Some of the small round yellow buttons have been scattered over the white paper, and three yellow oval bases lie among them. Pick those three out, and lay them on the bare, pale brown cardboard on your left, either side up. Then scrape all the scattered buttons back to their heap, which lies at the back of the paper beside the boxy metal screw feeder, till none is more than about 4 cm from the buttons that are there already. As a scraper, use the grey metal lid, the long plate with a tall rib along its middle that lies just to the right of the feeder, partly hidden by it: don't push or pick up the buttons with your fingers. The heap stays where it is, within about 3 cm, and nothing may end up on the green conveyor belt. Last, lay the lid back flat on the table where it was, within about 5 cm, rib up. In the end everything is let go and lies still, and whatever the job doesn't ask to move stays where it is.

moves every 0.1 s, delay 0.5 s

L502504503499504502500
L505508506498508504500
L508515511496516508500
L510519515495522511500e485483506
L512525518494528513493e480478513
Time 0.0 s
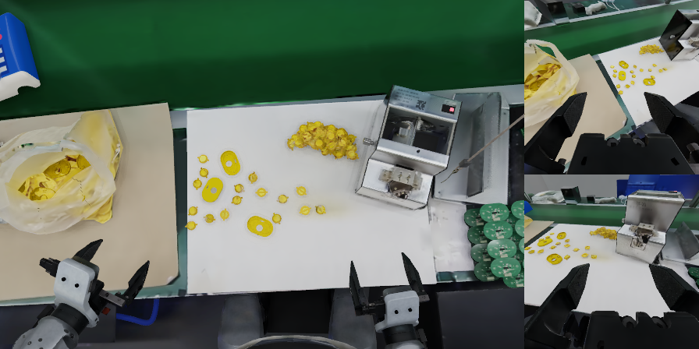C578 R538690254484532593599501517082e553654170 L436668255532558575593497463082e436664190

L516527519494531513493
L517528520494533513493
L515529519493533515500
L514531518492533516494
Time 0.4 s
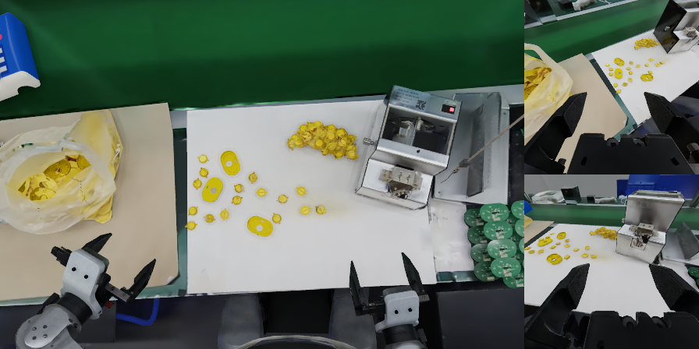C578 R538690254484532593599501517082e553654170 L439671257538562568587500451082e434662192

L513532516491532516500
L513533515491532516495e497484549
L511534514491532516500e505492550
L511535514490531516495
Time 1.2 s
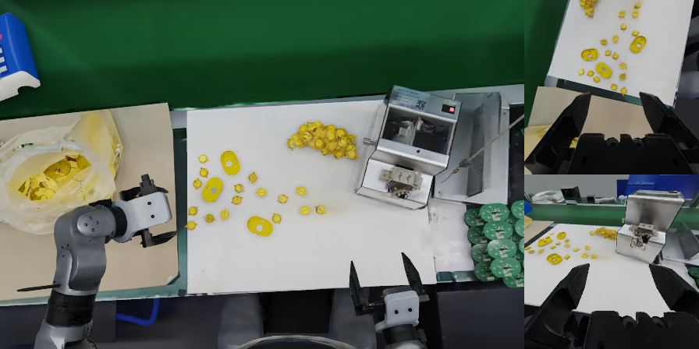C578 R538690254484532593599501517082e553654170 L450689273548585521524510403068e425651218

L506509520499503505500e517492524
L502503511
L503499507
L503495505
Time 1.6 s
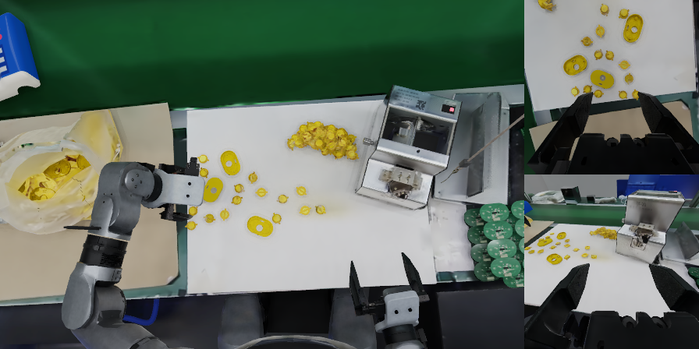C578 R538690254484532593599501517082e553654170 L457700280539592498489502401064e432654235

L503493506
L504493506503500498500
L504493506503500498500
L503494505
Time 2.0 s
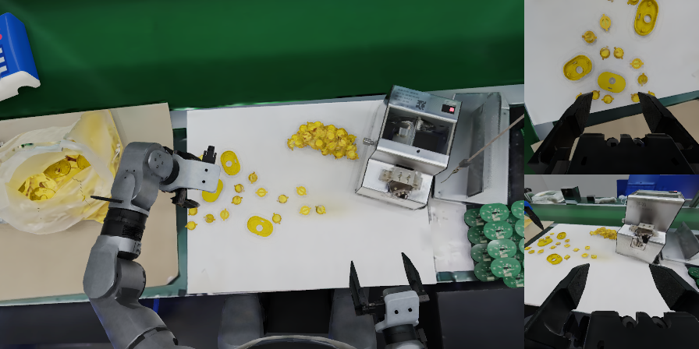C578 R538690254484532593599501517082e553654170 L458705285532594492484497401064e438653244

L501495504
L500497503
L500498502
hold
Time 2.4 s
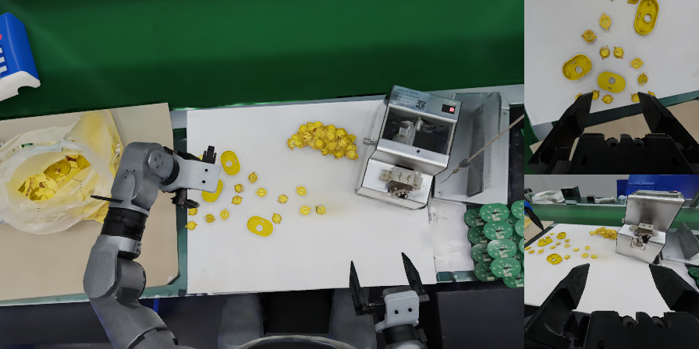C578 R538690254484532593599501517082e553654170 L459704285533594492484497401064e438653244

hold
hold
hold
L502507499499504500500
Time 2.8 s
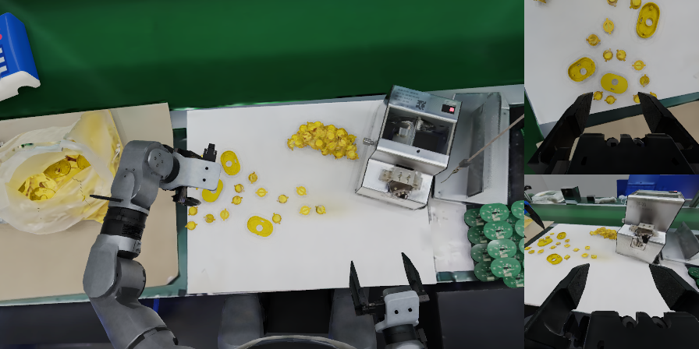C578 R538690254484532593599501517082e553654170 L459703286533594494484499401064e438653244

L505512498500509500500
L507522497500513501500
L508529496500516502500
L504527497499511502500
L498523496499506502500
L495514496499502502480
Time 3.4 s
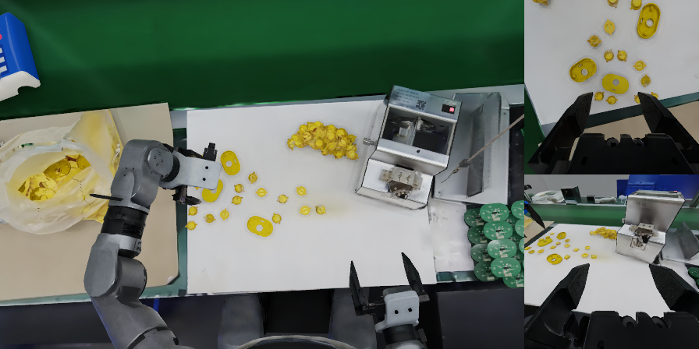C578 R538690254484532593599501517082e553654170 L460704286535594493482500402064e439653245

L497508497499502502480
L499503498499502502489
L500503498499501502493
L500503497499501502493
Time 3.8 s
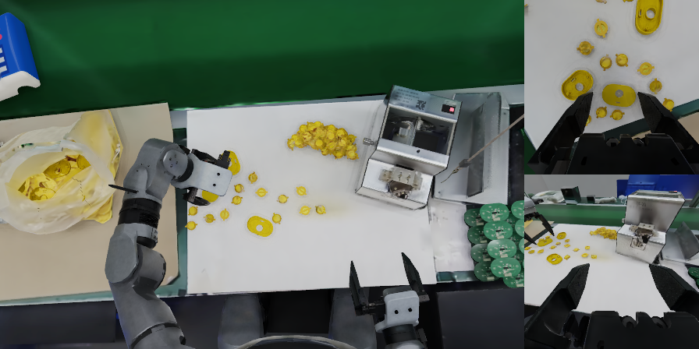C578 R538690254484532593599501517082e553654170 L463711286534593489469500405064e445655248

L500503497499501502493
L499503497
L498503497
L499502498
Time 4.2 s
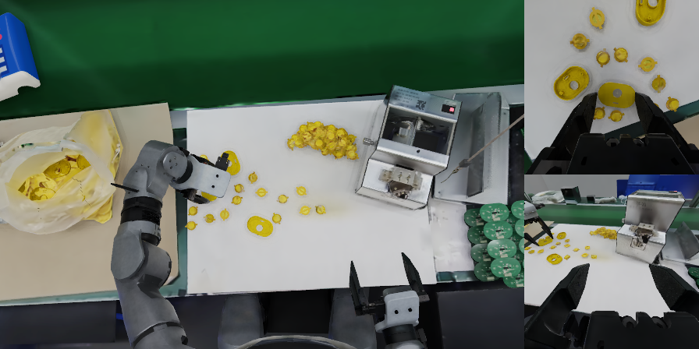C578 R538690254484532593599501517082e553654170 L462713286533594489468500405051e447656249

L499502498
L499502498
L499502498
L499502498
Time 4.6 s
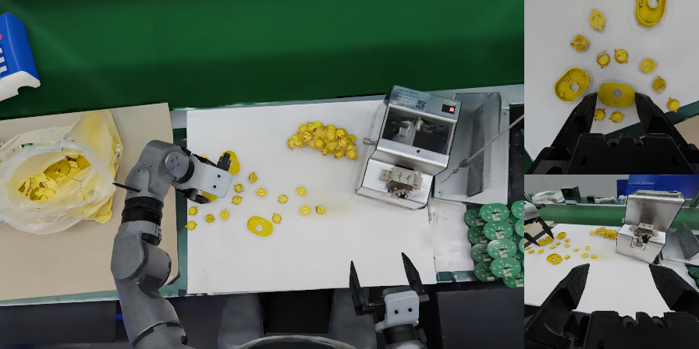C578 R538690254484532593599501517082e553654170 L463713286533594489467500405051e447656249

L499502498
L499502498
L499502498
L499502498
L499502498
L499502498
L499493498
L499484498
L497477496500496499490
L497470499502491497490
L491476494503481497490
L487483491503474497490
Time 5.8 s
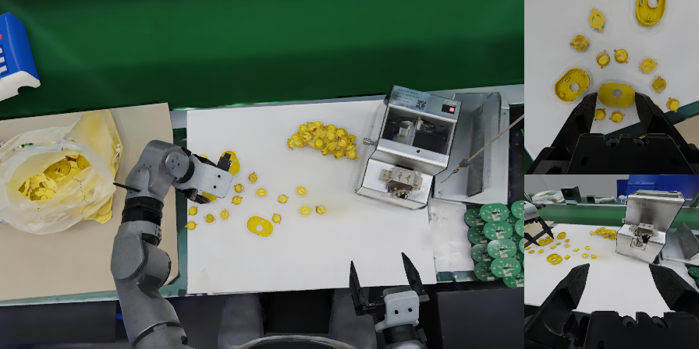C578 R538690254484532593599501517082e553654170 L463713286532594489467500405051e446656249

L481487488504468497490e469486466
L480486490505465497490e473482466
L478488487504463497490
L480490487504462496490
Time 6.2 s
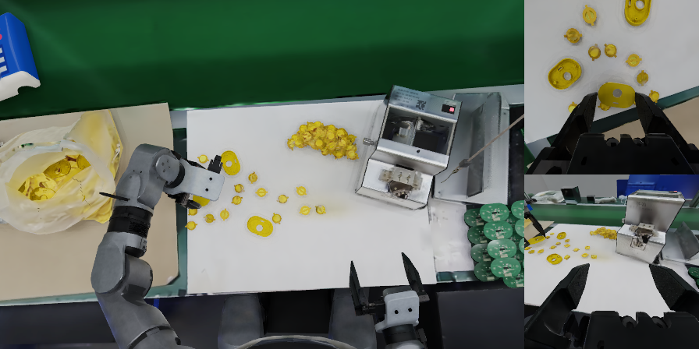C578 R538690254484532593599501517082e553654170 L458709282530595489475496403051e439654243

L476487490505461498490
L474486492505461498490
L473486491505462499490
L472486492506463499490
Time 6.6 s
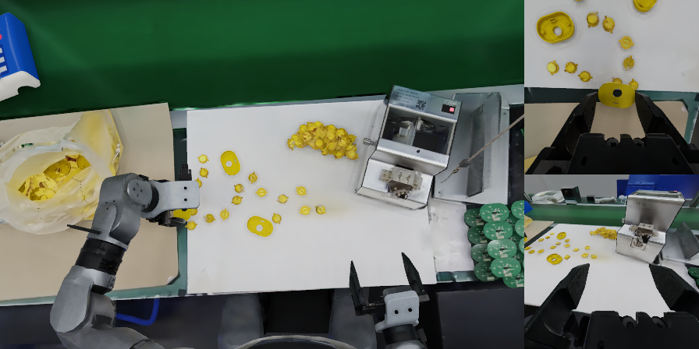C578 R538690254484532593599501517082e553654170 L448707274531595501515496401051e428650230

L477487496507468499490
L480489501507473499490e499498481
L487499508507483500490e501511489
L491509509506490501490
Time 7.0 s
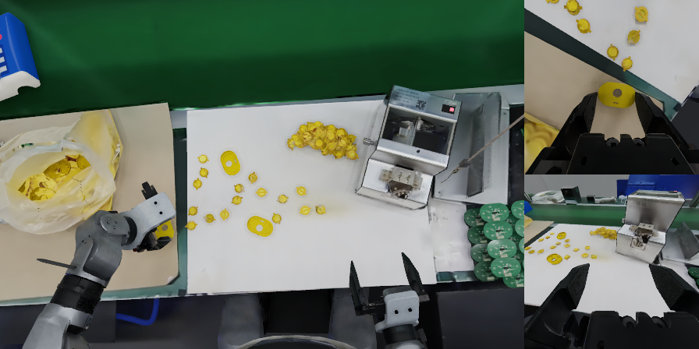C578 R538690254484532593599501517082e553654170 L438708265526595514559496419051e423645218

L494514508504496501490
L493514504502498502490
L495507504502500502514
L495502503502500502512
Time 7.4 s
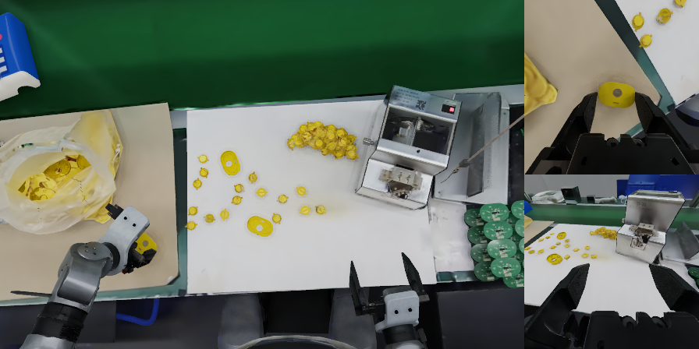C578 R538690254484532593599501517082e553654170 L431708259519595524585496447051e422641210

L496500502501500501508
L495500502
L495500502
L495500501
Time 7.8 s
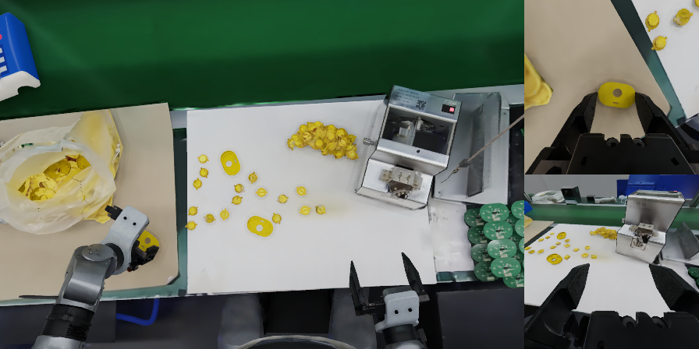C578 R538690254484532593599501517082e553654170 L430712260518594528587497452052e423646209

L495500501
L495500501
L495500501
L495500501
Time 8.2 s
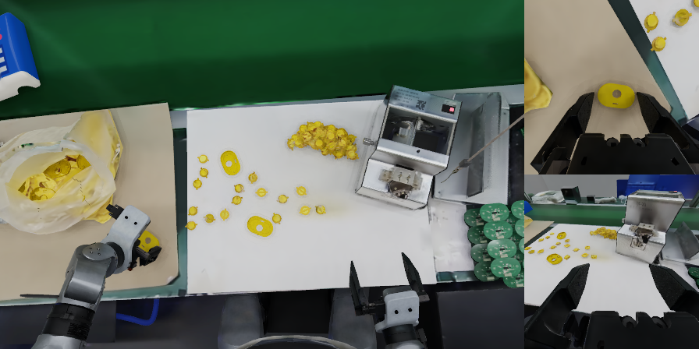C578 R538690254484532593599501517082e553654170 L430712261519594528587497450061e423647210

L495500501
L495500501
L495500501
L495500501
L495500501
L495500501
L495500501
L495500501
L495500501
L495491501
L495482501
L501473507502501501500
L510465518505505499500
L525473530505514497500
L537482539506521496500
L545493543505527496500
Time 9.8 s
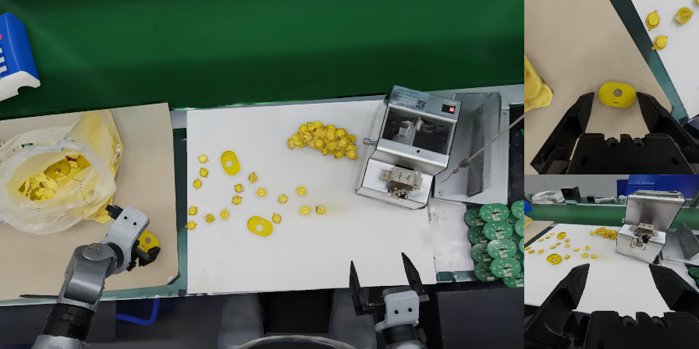C578 R538690254484532593599501517082e553654170 L429712260518595527587498451061e423646210

L544503538502529497500
L544505540502528498500
L543505542502527499500
L538507540502518501500
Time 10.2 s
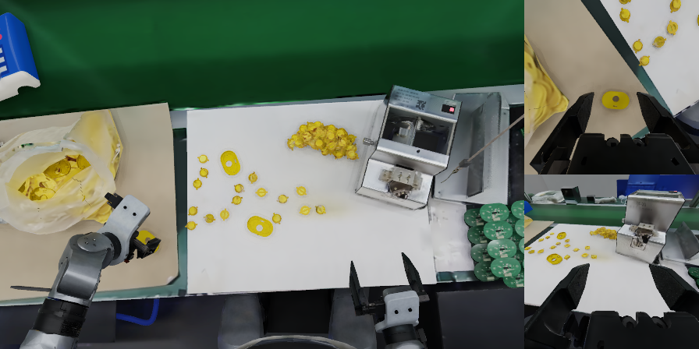C578 R538690254484532593599501517082e553654170 L435702268523593530581499442061e423643214

L533507538502510502500
L522507528501503502500
L514503523
L504499514
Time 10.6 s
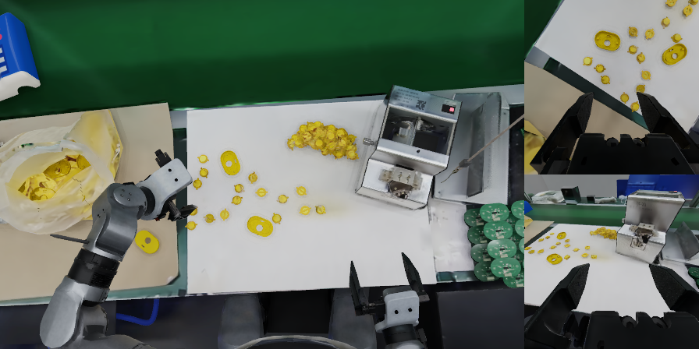C578 R538690254484532593599501517082e553654170 L455701284540589524556498417061e428650230

L502496509
L500494506
L501493506
L502493506
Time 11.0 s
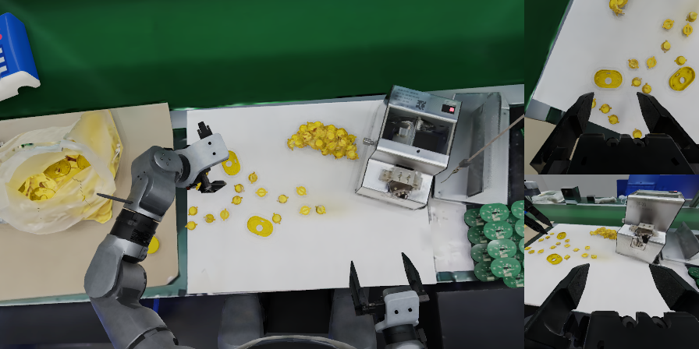C578 R538690254484532593599501517082e553654170 L467705295542589518544498410061e439654244

L502493506
L502494505
L502495504
L501497503
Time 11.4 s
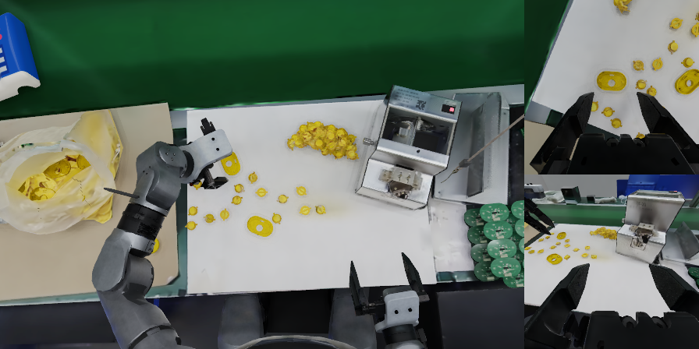C578 R538690254484532593599501517082e553654170 L467706297541590518544498410061e441654246

L501498501
hold
hold
hold
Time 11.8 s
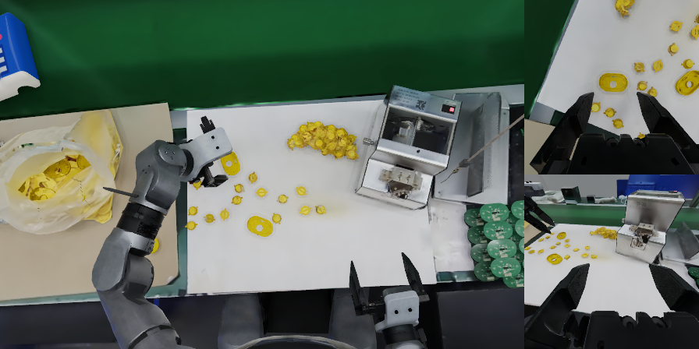C578 R538690254484532593599501517082e553654170 L468705298541589519544499410061e441654246

L503505502500503500500
L507511503500505500500
L508519505500506500500
L508524504499507501500
L503522503499505501500
L498518501
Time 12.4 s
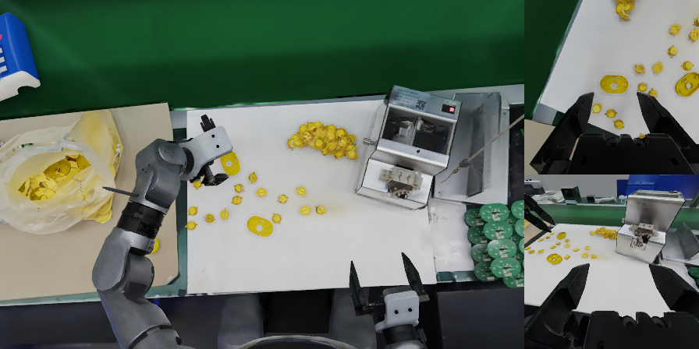C578 R538690254484532593599501517082e553654170 L468704298542589520544500410061e442654246

L496511499500500502482
L498505499500500501482
L499503499500501501490
L497503499500500501494
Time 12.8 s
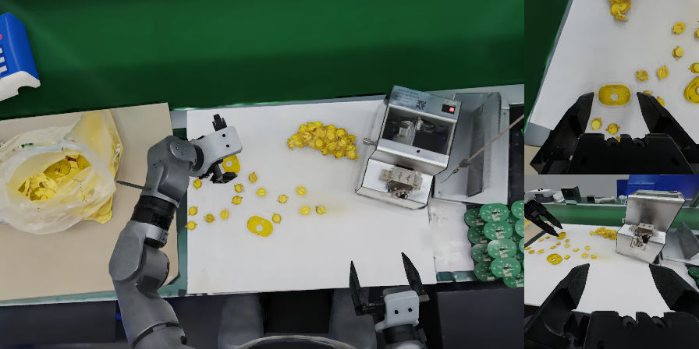C578 R538690254484532593599501517082e553654170 L472710300544588517537499407061e446656249

L498503499499500501494
L499502498499500501494
L498502498499500501504
L499502498
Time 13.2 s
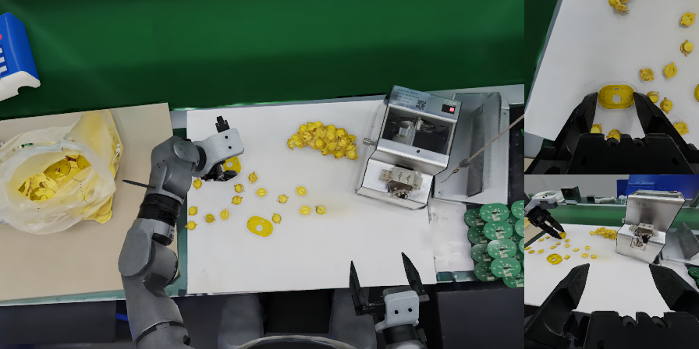C578 R538690254484532593599501517082e553654170 L472713300544588516536499407050e449657250

L499502499
L498502499
L499502499
L499502499
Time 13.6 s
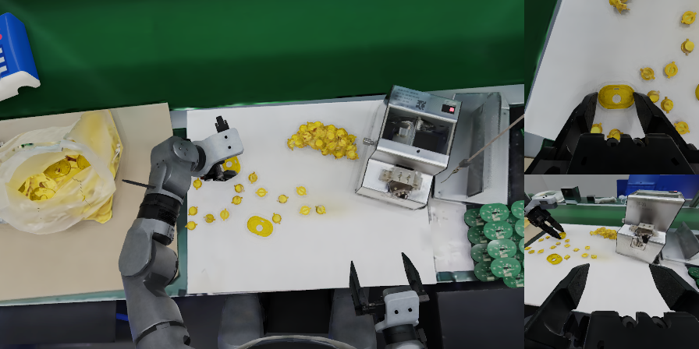C578 R538690254484532593599501517082e553654170 L472713301544588516536499407050e449657250

L499502499
hold
hold
hold
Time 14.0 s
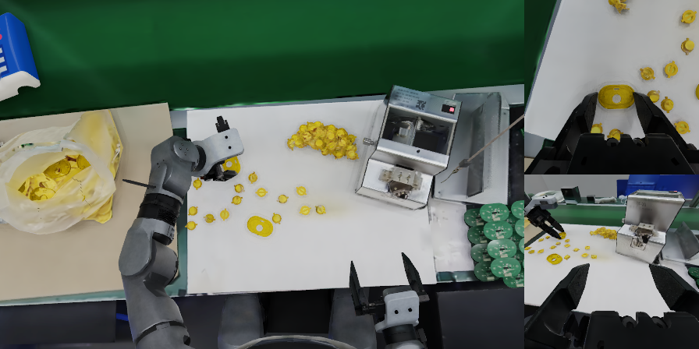C578 R538690254484532593599501517082e553654170 L472713301544588516535500406050e449657250

L500492499
L500482499
L495476492500497500500
L493471487502494498500
L484477473503486497500
L476481463504480497500
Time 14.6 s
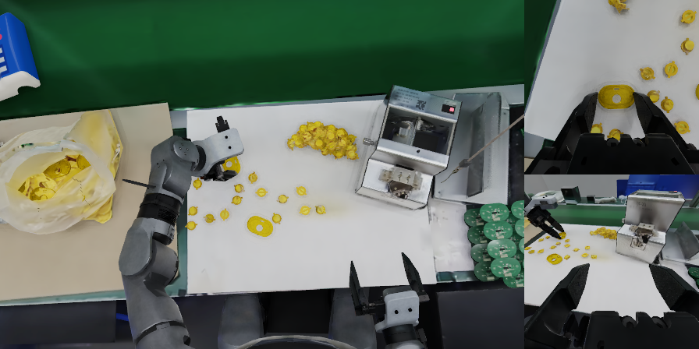C578 R538690254484532593599501517082e553654170 L472713300544589516535499406050e448656250

L470483455504475497500
L469480456506473496500
L466479457507472497500
L463477460508472498500
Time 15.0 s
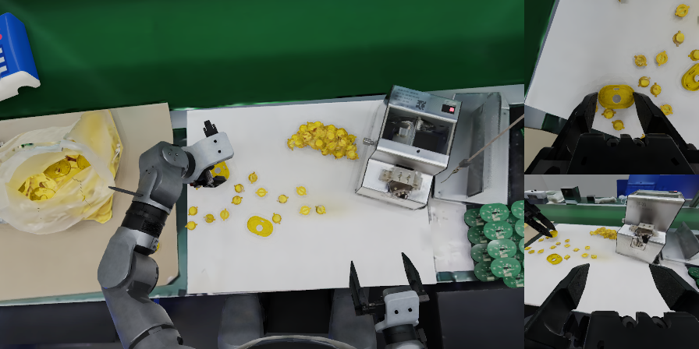C578 R538690254484532593599501517082e553654170 L466709295539591517543498410050e440655244

L461477463509471499500e498496432
L457477465510471500500e508499433
L457480472510474502500
L456484476509478505500
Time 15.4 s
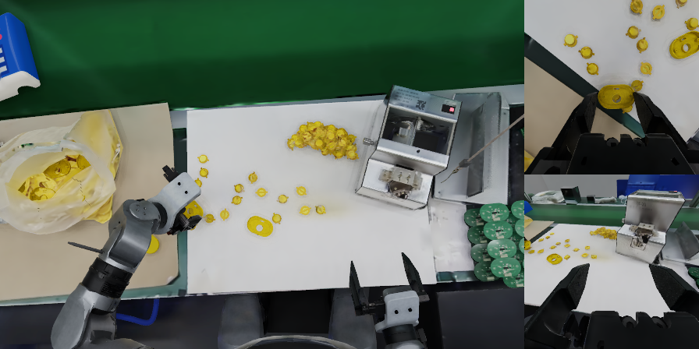C578 R538690254484532593599501517082e553654170 L452709274531592525571495429050e428655222

L471497489508487504500
L483509496506494504500
L491514502504499503500
L495516500
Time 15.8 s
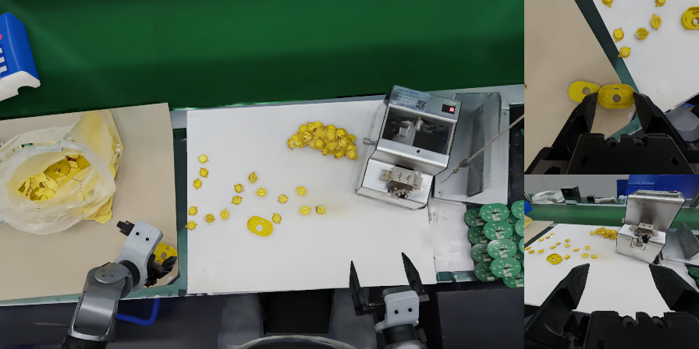C578 R538690254484532593599501517082e553654170 L439708253522591535592493461050e427653198

L497508501501501502514
L498503500501500501512
L498499500501500501507
L497498501
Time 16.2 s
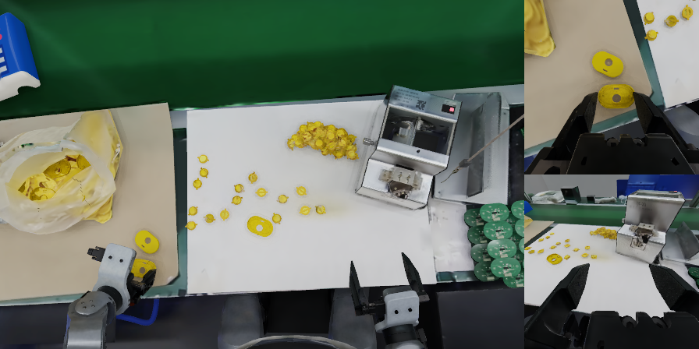C578 R538690254484532593599501517082e553654170 L430709248513589544597498476050e431653188

L497497501
L497497501
L498498501
L498498501
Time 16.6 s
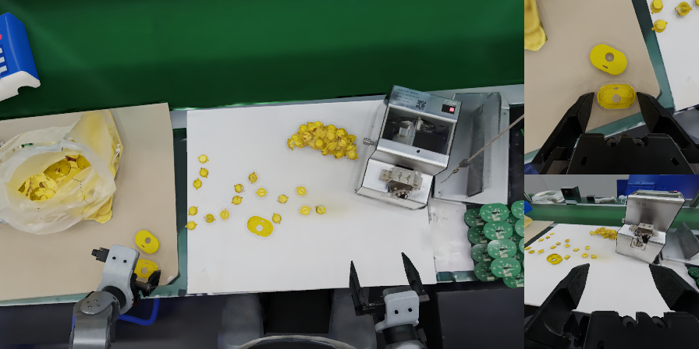C578 R538690254484532593599501517082e553654170 L430712248513589544597498477061e432655188

L499498501
hold
hold
hold
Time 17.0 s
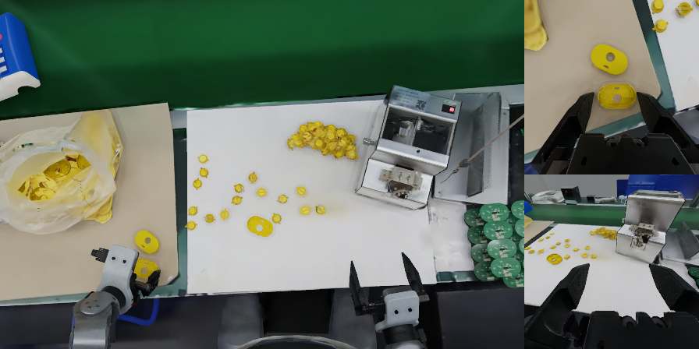C578 R538690254484532593599501517082e553654170 L429712248512589544597498477061e432655188

hold
L500490499
L500481499
L506474502500505500500
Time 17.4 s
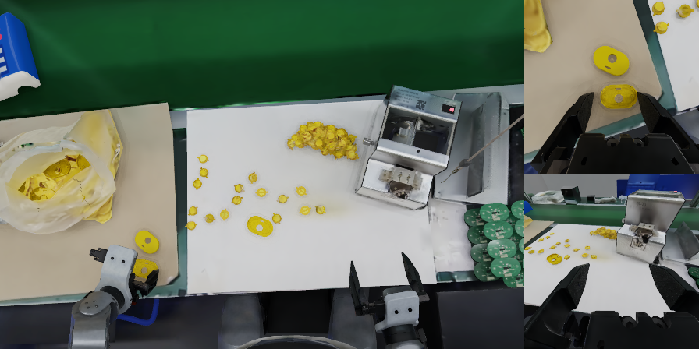C578 R538690254484532593599501517082e553654170 L429712248512588545597499477061e432654187

L512471505500509499500
L521480508500519499500
L527490510500526499500
L534497511500534499495
L536500511500537499495
L536502510500539499494
